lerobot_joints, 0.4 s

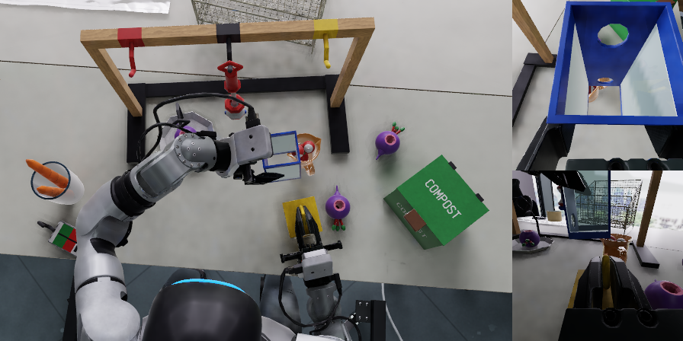R joints 19 -25 21 -12 9 -32 -4, 232 -113 68, 95 30 10, 30 -95 4, 6. L joints -67 32 -33 -7 -39 60 -35, 308 -55 139, 20 -80 -56, -97 -23 -1, 54. Camera 86 -43 927, 24 2 -97, 10 -100 0
{"right_j1.pos": 19.0, "right_j2.pos": -24.8, "right_j3.pos": 20.6, "right_j4.pos": -11.8, "right_j5.pos": 9.3, "right_j6.pos": -32.0, "right_j7.pos": -4.3, "right_grip.pos": 7, "left_j1.pos": -66.8, "left_j2.pos": 32.4, "left_j3.pos": -32.5, "left_j4.pos": -7.4, "left_j5.pos": -38.9, "left_j6.pos": 60.0, "left_j7.pos": -35.1, "left_grip.pos": 68}

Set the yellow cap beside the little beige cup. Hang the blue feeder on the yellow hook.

{"right_j1.pos": 18.9, "right_j2.pos": -24.2, "right_j3.pos": 21.5, "right_j4.pos": -11.8, "right_j5.pos": 8.7, "right_j6.pos": -32.8, "right_j7.pos": -4.1, "right_grip.pos": 42, "left_j1.pos": -68.3, "left_j2.pos": 31.2, "left_j3.pos": -31.7, "left_j4.pos": -6.5, "left_j5.pos": -38.9, "left_j6.pos": 60.3, "left_j7.pos": -33.9, "left_grip.pos": 17}
